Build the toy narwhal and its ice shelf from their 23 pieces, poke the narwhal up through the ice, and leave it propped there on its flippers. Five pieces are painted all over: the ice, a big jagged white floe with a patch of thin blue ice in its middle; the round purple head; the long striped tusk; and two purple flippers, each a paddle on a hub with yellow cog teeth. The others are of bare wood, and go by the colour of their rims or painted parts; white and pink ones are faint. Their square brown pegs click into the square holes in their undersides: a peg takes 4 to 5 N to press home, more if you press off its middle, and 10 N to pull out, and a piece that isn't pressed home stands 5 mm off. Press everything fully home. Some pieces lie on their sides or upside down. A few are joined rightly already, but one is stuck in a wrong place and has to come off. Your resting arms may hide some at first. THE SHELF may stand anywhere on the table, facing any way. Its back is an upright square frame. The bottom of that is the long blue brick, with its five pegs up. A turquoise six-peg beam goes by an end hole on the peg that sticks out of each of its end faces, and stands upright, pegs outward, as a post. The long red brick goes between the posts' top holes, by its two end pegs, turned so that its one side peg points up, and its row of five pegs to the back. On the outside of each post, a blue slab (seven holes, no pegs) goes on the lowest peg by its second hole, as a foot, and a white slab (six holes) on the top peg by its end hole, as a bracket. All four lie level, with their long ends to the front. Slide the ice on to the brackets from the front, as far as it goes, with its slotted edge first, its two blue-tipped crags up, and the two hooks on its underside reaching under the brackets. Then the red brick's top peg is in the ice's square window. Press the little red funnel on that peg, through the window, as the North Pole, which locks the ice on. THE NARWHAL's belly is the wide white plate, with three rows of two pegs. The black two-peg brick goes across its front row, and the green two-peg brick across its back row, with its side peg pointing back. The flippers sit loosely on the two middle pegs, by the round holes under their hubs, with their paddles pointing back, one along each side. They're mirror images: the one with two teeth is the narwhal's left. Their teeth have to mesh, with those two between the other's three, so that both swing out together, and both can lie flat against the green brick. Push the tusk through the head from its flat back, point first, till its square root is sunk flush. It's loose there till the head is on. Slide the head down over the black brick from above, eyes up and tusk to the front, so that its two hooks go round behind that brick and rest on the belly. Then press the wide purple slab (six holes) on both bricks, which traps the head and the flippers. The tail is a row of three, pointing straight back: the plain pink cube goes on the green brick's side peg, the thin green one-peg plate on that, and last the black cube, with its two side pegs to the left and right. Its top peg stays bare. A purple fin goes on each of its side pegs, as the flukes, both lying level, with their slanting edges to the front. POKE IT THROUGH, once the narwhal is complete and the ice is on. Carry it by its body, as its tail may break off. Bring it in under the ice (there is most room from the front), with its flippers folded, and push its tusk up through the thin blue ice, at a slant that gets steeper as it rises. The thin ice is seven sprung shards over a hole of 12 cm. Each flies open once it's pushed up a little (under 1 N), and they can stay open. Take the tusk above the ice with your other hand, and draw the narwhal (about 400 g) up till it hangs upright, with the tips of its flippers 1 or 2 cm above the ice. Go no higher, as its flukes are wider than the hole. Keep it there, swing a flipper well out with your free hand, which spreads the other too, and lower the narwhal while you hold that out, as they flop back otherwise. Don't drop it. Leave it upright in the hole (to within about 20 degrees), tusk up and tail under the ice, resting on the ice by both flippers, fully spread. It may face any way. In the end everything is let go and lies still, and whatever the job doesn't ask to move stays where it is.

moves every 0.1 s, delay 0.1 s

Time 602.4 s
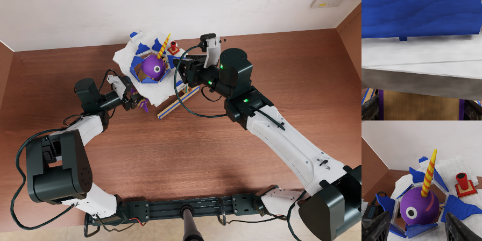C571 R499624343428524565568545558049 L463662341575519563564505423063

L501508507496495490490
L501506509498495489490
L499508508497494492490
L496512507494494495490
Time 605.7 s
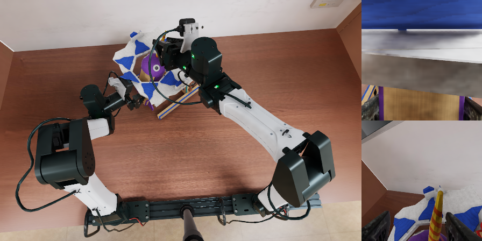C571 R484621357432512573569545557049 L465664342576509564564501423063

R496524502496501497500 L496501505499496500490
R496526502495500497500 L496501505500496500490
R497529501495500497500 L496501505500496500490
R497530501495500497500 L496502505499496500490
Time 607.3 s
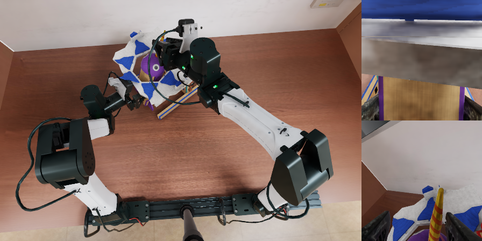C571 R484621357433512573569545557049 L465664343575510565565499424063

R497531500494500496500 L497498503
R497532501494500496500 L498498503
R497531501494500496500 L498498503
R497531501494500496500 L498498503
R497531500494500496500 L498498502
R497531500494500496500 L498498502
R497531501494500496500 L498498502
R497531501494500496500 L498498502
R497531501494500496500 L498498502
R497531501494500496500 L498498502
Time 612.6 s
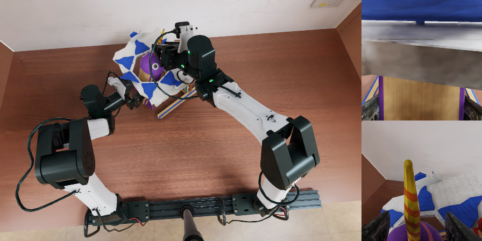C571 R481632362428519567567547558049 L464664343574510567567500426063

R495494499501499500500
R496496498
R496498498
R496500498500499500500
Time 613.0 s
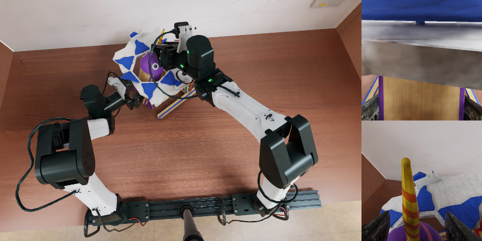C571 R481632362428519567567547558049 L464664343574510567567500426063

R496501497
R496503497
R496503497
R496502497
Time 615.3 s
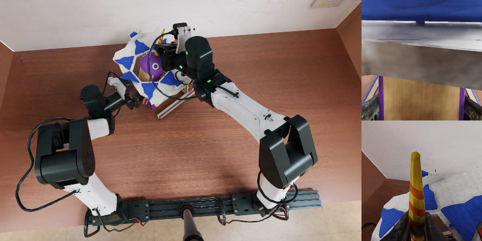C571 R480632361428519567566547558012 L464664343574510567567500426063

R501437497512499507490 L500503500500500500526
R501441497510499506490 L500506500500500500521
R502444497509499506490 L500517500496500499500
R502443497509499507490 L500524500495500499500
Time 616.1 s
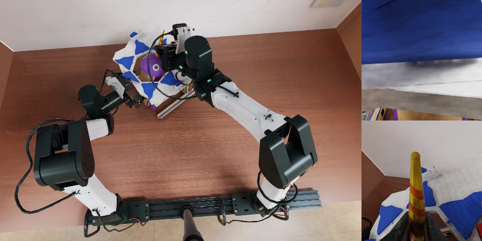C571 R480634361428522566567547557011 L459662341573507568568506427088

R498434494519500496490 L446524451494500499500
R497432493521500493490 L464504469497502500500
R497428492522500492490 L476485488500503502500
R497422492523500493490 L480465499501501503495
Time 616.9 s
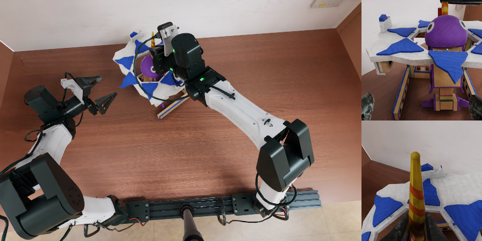C571 R475632357434531568575518564011 L436641330568514572573501431079

R499403485525501497490 L474441497498490507495
R497407488522501498490 L482442493497491506494
R495415491519501498490 L487443491496491505500
R503412496517500502490 L505447490495491503493
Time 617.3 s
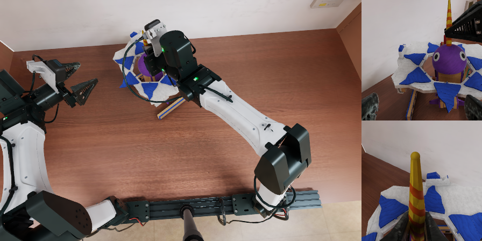C571 R471624354437533570575503566011 L433616326561519577577504437072

R511412502515500505490 L521450490494492500495
R513415502512500506490 L538482494490491497493
R512418501511500506490 L549512500487489494495
R512421501511500506490 L548546508485487492493
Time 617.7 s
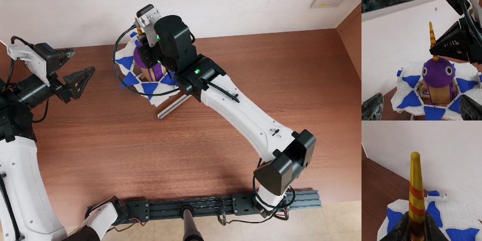C571 R471610354436530571574500567011 L448597320558518579578515439063

R512424501510500506490 L541568514481483491495
R506446499507501506490 L533582519480481492500
R501465498506502506490 L528586519481480494500
R502473498505502506490 L521591520481480496500
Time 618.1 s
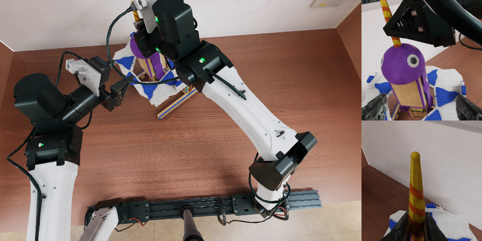C571 R471603354436529572575499567011 L468611321555518582582509443058

R504473499505502505490 L516596520480481497500
R504470497505501506490 L509584522482483498500
R504469496506501506490 L505573523483486499500
R504468496506500506490 L500545525488488500500
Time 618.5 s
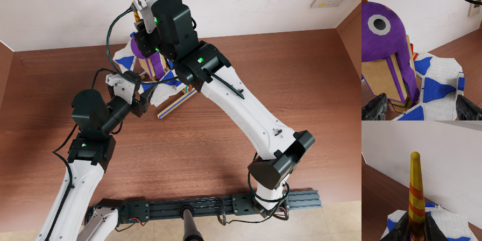C571 R471604355437529572576500566011 L476627325548521585587503451058

R504469496506500505490 L499523525492491500500
R505470496505500505490 L499527516492495501500
R505469496505500505490 L500534508491499502500
R505469496505500505490 L501539503490500502500
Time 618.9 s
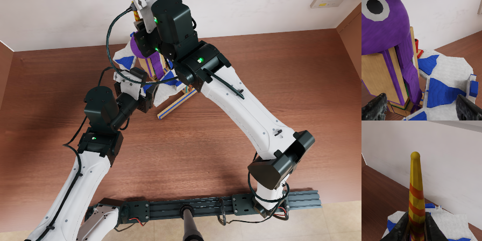C571 R471603355437529572576500566011 L477629329545522587589503454058

R505469496505500505490 L500540502489500503500
R505469496505500505490 L500540502489499503500
R505468496506500505490 L500539503489499503500
R504468495506500505490 L499540503489499502500
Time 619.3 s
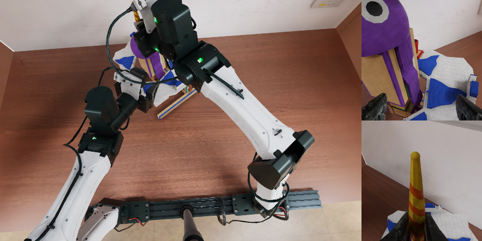C571 R471603355437529572576500566011 L478629329545522587588503453058

R505470496505500505490 L498539503489499502500
R505470496505500505490 L499539503489499502500
R505470496505500505490 L498538503489499502500
R504471496505500505490 L499538503489499502500
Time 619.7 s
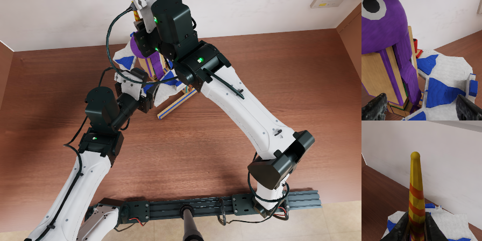C571 R471603355437529572576500565011 L478629329545522587588503453058

R505471496505500505490 L499538503489499502500
R504474496505500504490 L498538503489499502500
R504477496504500504490 L498538503489499502500
R504477496504500504490 L499538503489499502500
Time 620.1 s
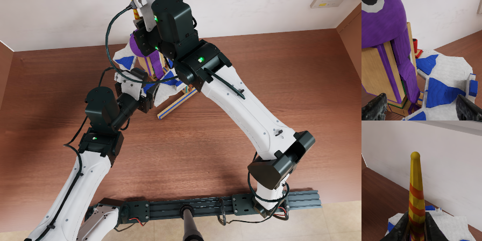C571 R471602355437528573576500565011 L478629329545522587588503453058

R504477496504500504490 L499538503489499502500
R504477496504500504490 L498538503489499502500
R504477496504500504490 L498538503489499502500
R504478496504500503490 L498538503489499502500
R504481496504500503490 L499538503489499502500
R504485496503500502490 L498538503489499502500
R504488496 L498532502491499502500
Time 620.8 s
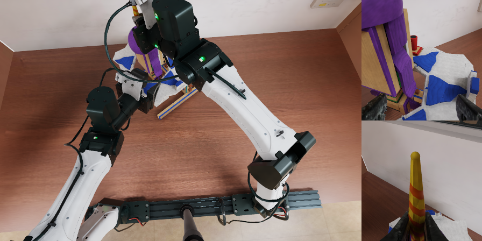C571 R471599355436524573576501565011 L478632329545525586588502453058

R505490496 L498525502492499502500
R505490496 L498525502493499502500
R505490496 L498524502493499501500
R504490496 L498523502493499501500
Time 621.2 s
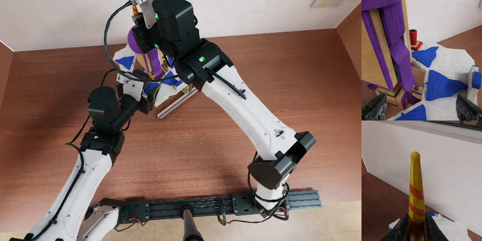C571 R471599355436524573576501565011 L478633329545526586588502453058

R504490496 L498523502493499501500
R504491496 L498523502493499501500
R504491496 L498523502493499501500
R504492496 L498523502493499501500
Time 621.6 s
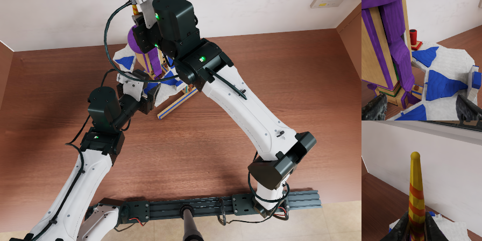C571 R471598355436524573576501565011 L478634329545526586588502453058

R504492496 L499520501494499501500
R504492496 L499512501497499501500
R503493497 L499505501
R503494497 L498503501
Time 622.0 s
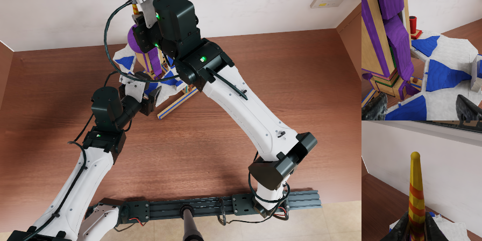C571 R471598355436524573576501565011 L478638329545530584588500453058

R503494497 L498503501
R503494497 L498503501
R503494497 L498503501
R503494497 L498502501
R503495498 L498502501
R502496498
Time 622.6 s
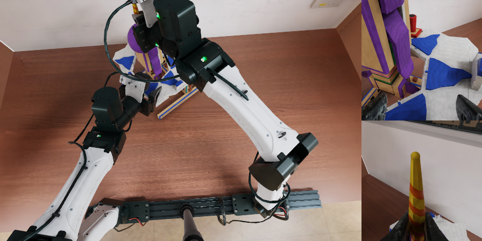C571 R471596354436523574576501565011 L478639329545531584588500453058

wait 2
R500503500
R500503500
R501500501 L501491511502497499500
R501498501 L502484519503495498500
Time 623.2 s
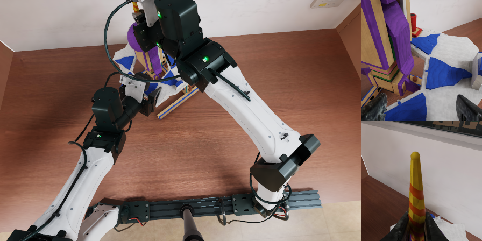C571 R472595354436522574576501565011 L477639330544531584589500454058

R500496501 L502478523504494498500
R499496501 L503473519505496497500
R498499502 L503481509504498498500
R498503503 L504492502502501499500
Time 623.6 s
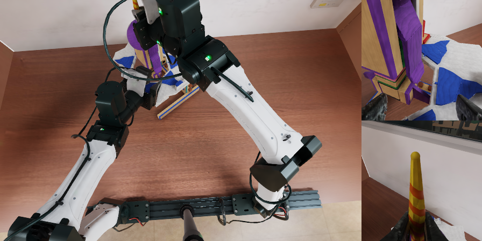C571 R472592353436521574576501565011 L477638334540530587591501458058

R498503503 L505497499501502499500
R497504504 L505501498500503500500
R496508505 L505505497499503500500
R495511506 L505508495498503501500
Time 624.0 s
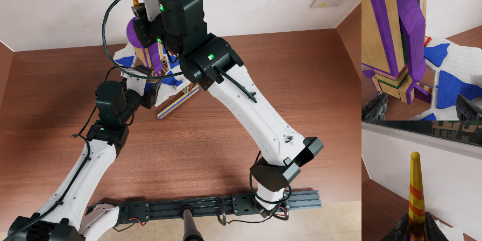C571 R473590353436521574576501565011 L478638334540529587591501458058

R495511506 L505506496498503501500
R495509507 L506503497499503500500
R494507507499500499490 L506501497500503500500
R494507508 L506501497499503500500
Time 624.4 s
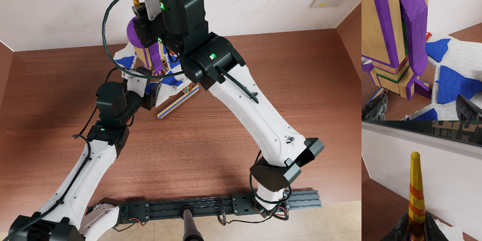C571 R474589352436521574576501565011 L477639334540531586590501457058

R493510508 L506501497500503500500
R493510508 L505500498500503500500
R493510508 L506500497500503499500
R493509508 L506499498
R493510508 L505500498
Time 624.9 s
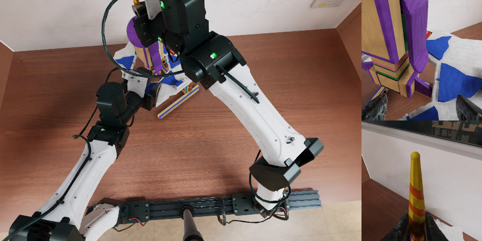C571 R473589352436521574576501565011 L478639334540531586590502457058

R494510508 L506499498500503500500
R494510508 L506499498499503500500
R494510508 L505499498
R493510508 L506499498
R494510508 L506497498500503499500
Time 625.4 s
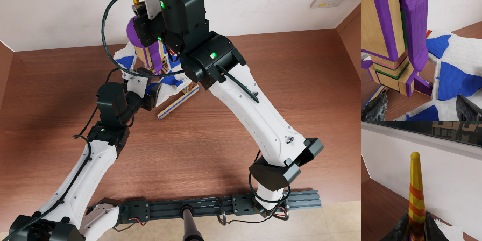C571 R473589352436521574576501565011 L477640334540531586590502457058

R494510508 L505497498
R493510508 L506497498
R493510508 L506497498500503499500
R493510508 L506493494500502498500
R494510508 L506490490500501497500
R494510508 L505487487500500496500
R496507505 L504488490501500497500
R497503503 L504491495
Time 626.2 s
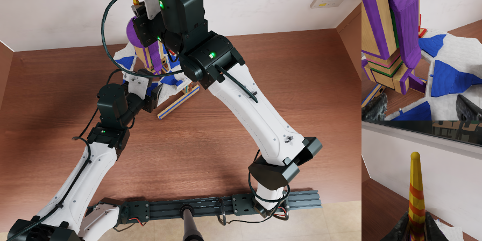C571 R473589352436521574576501565011 L479638332541531586590500456058

R499502502500500500490 L504497498500501499500
R500500500 L504499499
R501500499 L504500499500502500500
L504501500
L505501500501503500500
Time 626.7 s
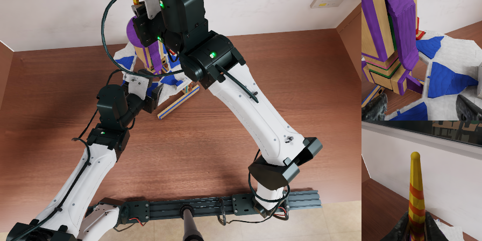C571 R473589352436522574576501565011 L479639332542531585590500456058

L504500500
L504500499
L504500498
L504500499
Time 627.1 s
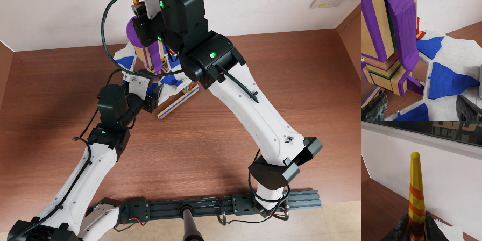C571 R473589352436522574576501565011 L479639332542530586590501456058

L504500499
L504500498
L504499498
L504499498
L504498498
L504498498
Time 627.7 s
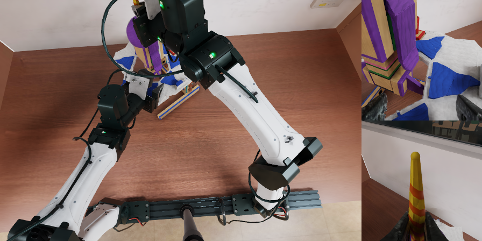C571 R473589352436522574576501565011 L479639332542531586590501456058

L504498498
L504498498
L504498498
L499491502501501499500
L496485505502500499500
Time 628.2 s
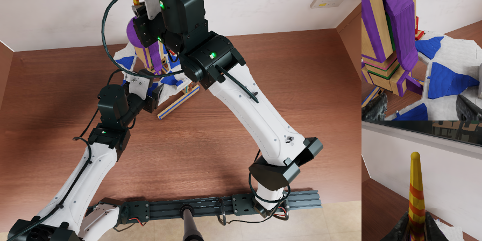C571 R473589352436522574576501565011 L480639332542530585589501455058

L493481507503499499500
L494479508503498499500
L495484506503499500500
L498491503
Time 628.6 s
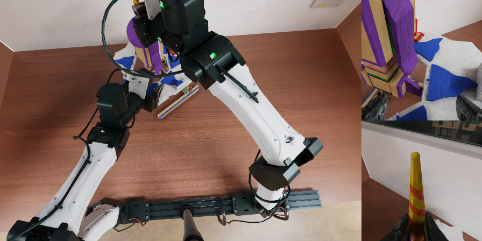C571 R473589352436522574576501565011 L479638332543531585589501455058

L499495502501500500500
R500500500 L499498501
L500500500
L501502499500500500500
L501504498
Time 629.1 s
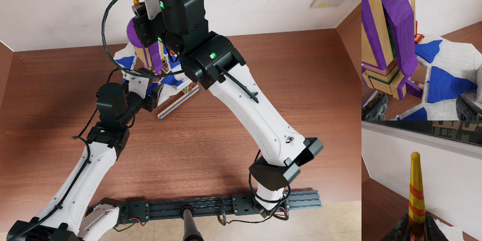C571 R473589352436522574576501565011 L480638332543530585589501455058

L502503498
L501502499
hold
hold
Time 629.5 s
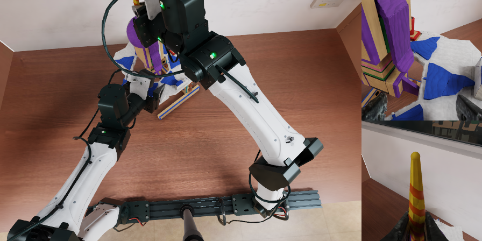C571 R473589352436522574576501565011 L480639332544531585589501454058

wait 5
L499488510502497498500
L500477521504495497500
L500476521504495496500
L503479521504496497500
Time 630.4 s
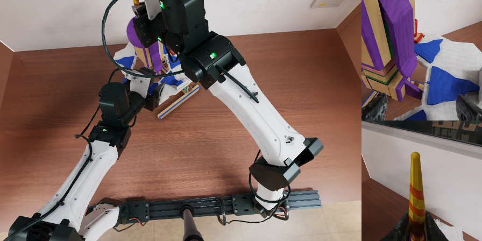C571 R473589352436522574576501565011 L480637335542529586590501456058

L506487518502498497500
L509492519
L509493519
L508491515502499498500
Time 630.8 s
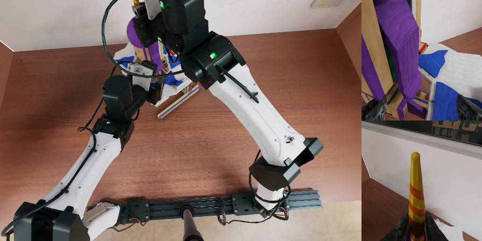C571 R473589352436522574576501565011 L482637339541529586590500457058

L507489511503499498500
L506490501502499498500
L505492493
L508493490500500498500
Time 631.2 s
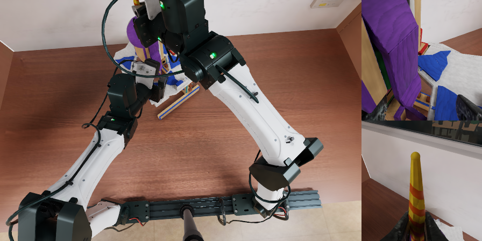C571 R473589352436522574576501565011 L483639341539529587591500459058

L510495488498501499500
L509492490
L508491492
R503497497502500502490 L509494496501501499500
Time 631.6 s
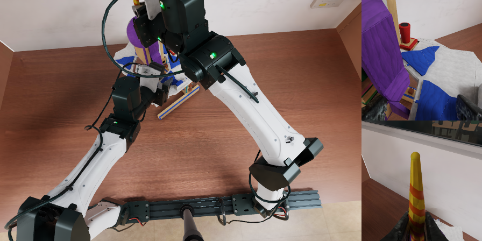C571 R473589352436522574576501565011 L487639337540531586591500458058

R506495493503500503490 L509499499501504500500
R505502494502500502490 L507500500501504500500
R503510497 L506501500501503500500
R503517503 L505501500500503500500
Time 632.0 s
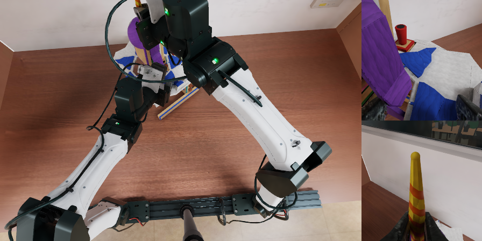C571 R475589351435517574576501565011 L488639337541531586590500457058

R504524508499499500490 L505500500
R503529509 L505498500
R501534510497499498490 L505498500
R499532509496499497490 L505497500
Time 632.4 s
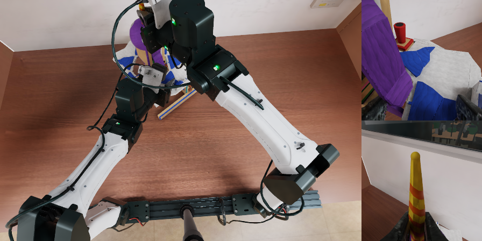C571 R476591351435512575575501566011 L488640337541531586590500457058

R495533508495499496490 L504497500
R494528508495500496490 L503497500
R494525509496501496490 L503496500
R493526509496501496490 L504496500
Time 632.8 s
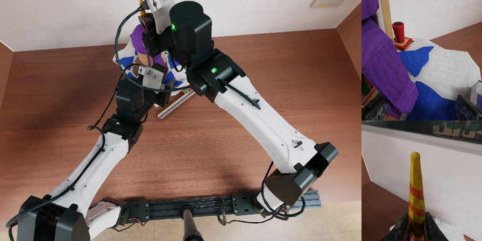C571 R476595351434515574575501566011 L488640337541531585590500457058

R491529509495501496490 L504496500
R491530510495501496490 L504497500
R491531510495501495490 L504496500
R489534511495502495490 L503496500
R489533511495502495490 L504496500
R490533511495501495490 L504496500
R489533510495501495490 L503496500
R489533510495501495490 L504496500
R489533510495501495490 L504496500
R489533511495501495490 L504496500
R489533511495501495490 L504496500
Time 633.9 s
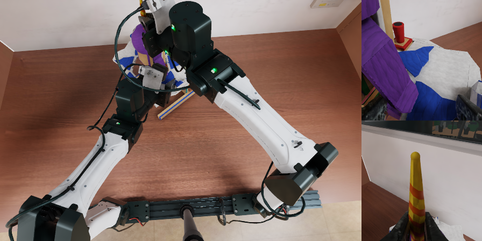C571 R476596352435515574575501566011 L488640337541531585590500457058

R491530510495501496490 L503496500
R492525508496501496490 L503496500
R493523507496500497490 L503497500
R493523506496500497490 L503496501
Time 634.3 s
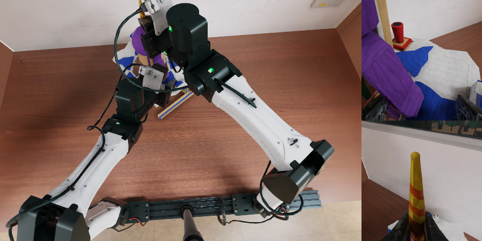C571 R475598352435517575576501565011 L488640337542531585590500456058

R492523506496500497490 L503496501
R492523506496500497490 L503496501
R493523507496500497490 L503496501
R493523506496500497490 L503496501
R492523506496500497490 L503496501
R492523506496500497490 L502497501
R492523506496500497490 L502497501
R492523506496500497490 L501497501
R492523506496500497490 L501498501
